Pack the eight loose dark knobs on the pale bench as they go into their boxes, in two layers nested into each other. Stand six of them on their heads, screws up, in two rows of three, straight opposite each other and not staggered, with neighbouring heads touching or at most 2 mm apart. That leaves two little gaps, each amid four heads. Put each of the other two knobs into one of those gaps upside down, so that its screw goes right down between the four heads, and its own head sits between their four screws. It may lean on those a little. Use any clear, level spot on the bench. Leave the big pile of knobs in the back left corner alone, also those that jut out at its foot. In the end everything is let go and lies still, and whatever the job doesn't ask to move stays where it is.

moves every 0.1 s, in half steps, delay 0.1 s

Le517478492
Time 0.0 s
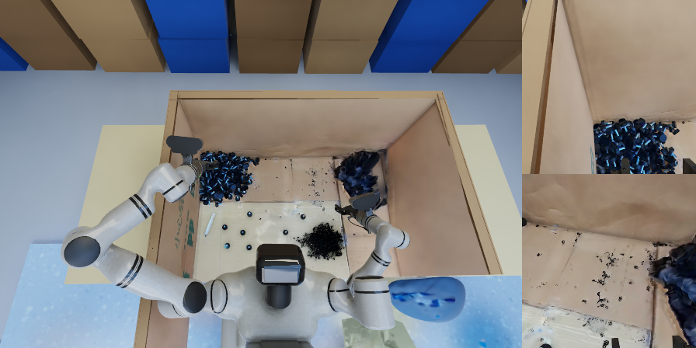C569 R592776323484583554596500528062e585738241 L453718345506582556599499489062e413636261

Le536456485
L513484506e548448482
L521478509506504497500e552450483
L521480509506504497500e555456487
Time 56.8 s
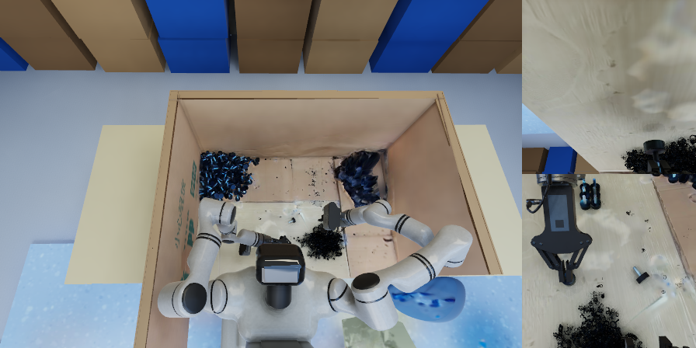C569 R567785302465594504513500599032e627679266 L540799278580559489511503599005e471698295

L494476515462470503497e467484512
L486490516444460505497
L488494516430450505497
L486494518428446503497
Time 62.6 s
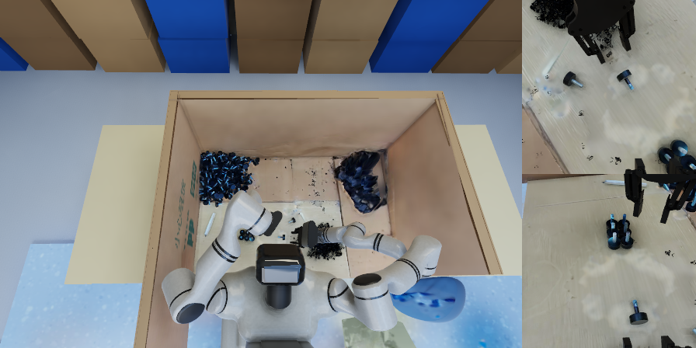C569 R538801290447584507513500599037e622703262 L498787303510599499440505420032e496656282

L399452533504562514500
L413458529501548506500
L433466525500538500500
L456478516500524498500
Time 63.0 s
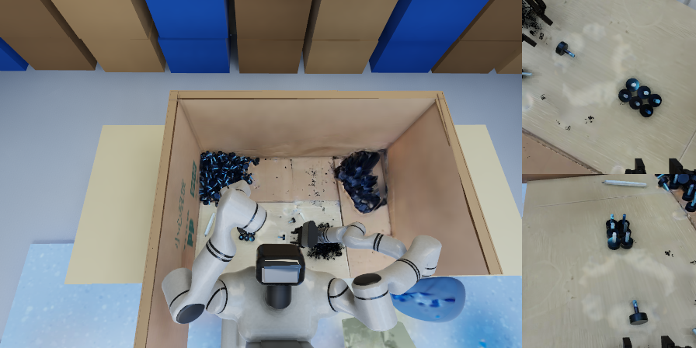C569 R538801290447584507513500599037e622703262 L478778310499600500412500453032e491650283

L471486510500512500500
L488494501498506500500
L496498499
hold
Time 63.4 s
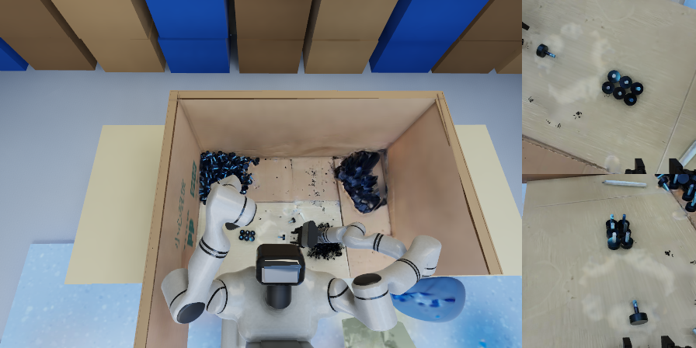C569 R538801290447584507513500599037e622703262 L473775311499600500408499461032e486648285

hold
hold
R492502501500496504500
R484502502501494508500
R470508506500492514500
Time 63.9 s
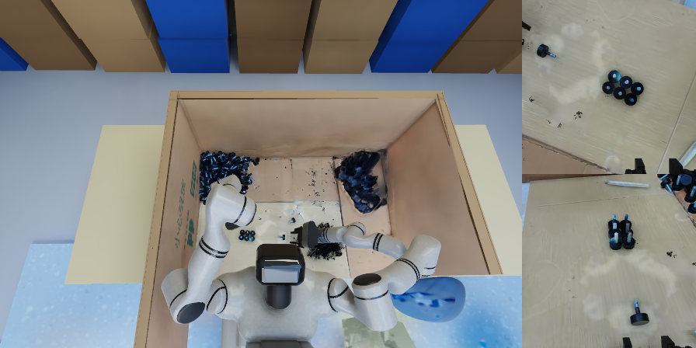C569 R538802290445583507511499599037e622704262 L473775311500600500408500461032e486648285

R458516505500490520500
R462520505498494518500
R469522498496498513500
R483518496497500506500
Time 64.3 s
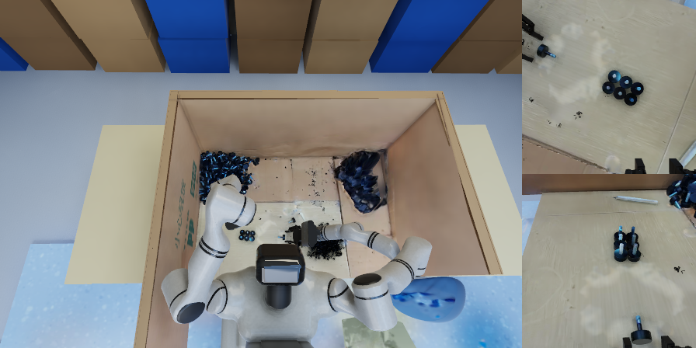C569 R532806292436577504504499600037e618709261 L473775311500600500408500461032e486648285

R491510495
R498504498
hold
R498500500
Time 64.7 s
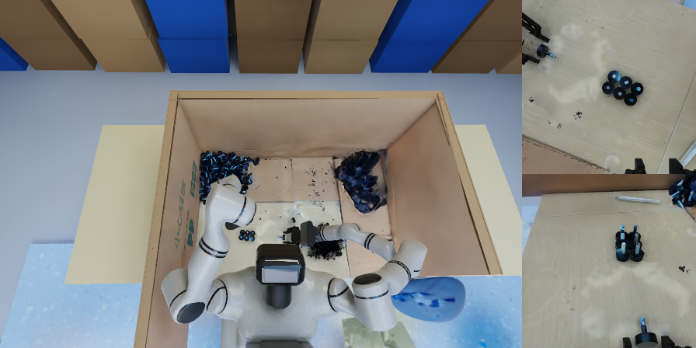C569 R530808292435576503504500600037e617713260 L473775311500600500408500461032e486648285

hold
R500500500500500500495
R500500500500500500495
R500500500500500500464
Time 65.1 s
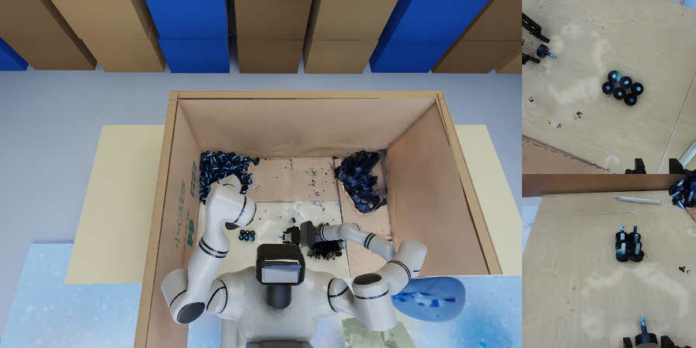C569 R530808292435576503504500600035e616713260 L473775311500600500408500461032e486648285

R500502500500500500467
R500502500500500500478
R500500500500500500478
R500500500500500500478
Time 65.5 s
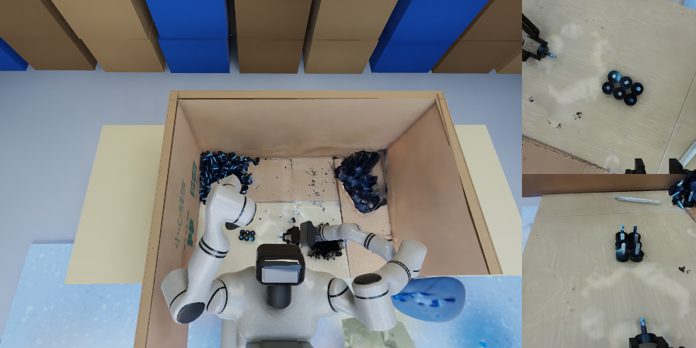C569 R530808292435576503504500600023e617713260 L473775311500600500408500461032e486648285

hold
R500488500
R500476500
R500450502500500500490
R500430504498502498490
R493436507488516499490
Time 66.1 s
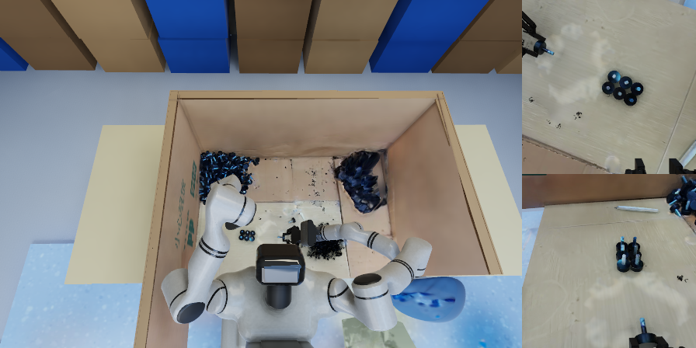C569 R529800291434575502506502600023e619708262 L473775311500600500408500461032e486648285

R487452508478530501490
R470474506460546505490
R459490509448558506490e484514516
R448498506440566507490e476526515
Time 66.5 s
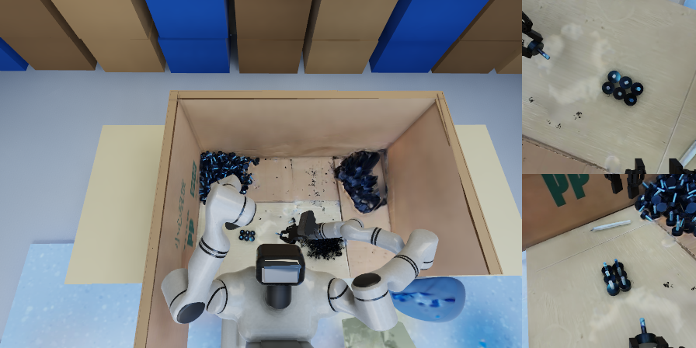C569 R525792292433574503535527590023e620702266 L473775311500600500408500461032e486648285

R444498503438570508490
R442498503436570508490
R440496503437568510490
R440498505435568510490e467552490
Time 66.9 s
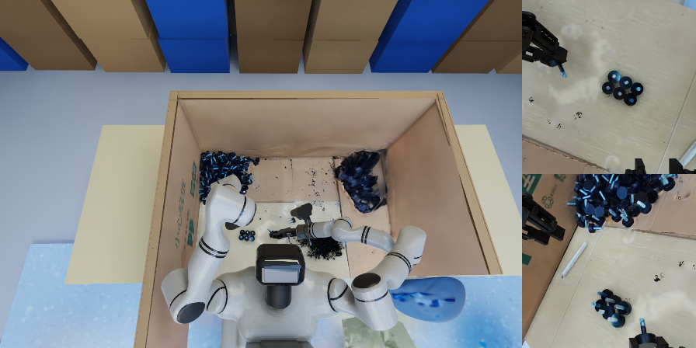C569 R514792293431572504569563535023e615708269 L473775311500600500408500461032e486648285

R442498503435568508490e465558480
R441500497431570511490
R441500497433568510490
R444500501431568511490
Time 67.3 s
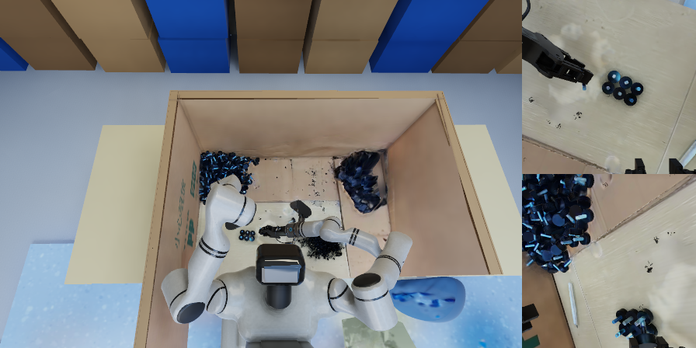C569 R503792294429570505563567461023e607718266 L473775311500600500408500461032e486648285

R442498501431566511490
R441498499429566511490
R439496499431564513490e437552462
R449498498441556509490e441544463
